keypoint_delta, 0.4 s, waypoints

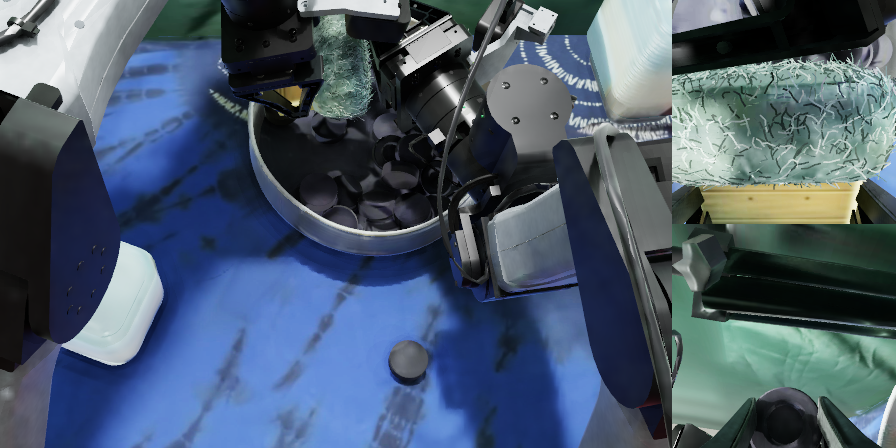R 61 554 445, -53 -3 85, 14 98 12, 31. L -3 562 390, 25 97 0, 6 -2 -100, 68. Camera 715, 5 91 41, 100 -5 0

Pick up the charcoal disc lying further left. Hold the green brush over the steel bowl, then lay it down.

R503498451497539500489479492 L499501499498500541504498461
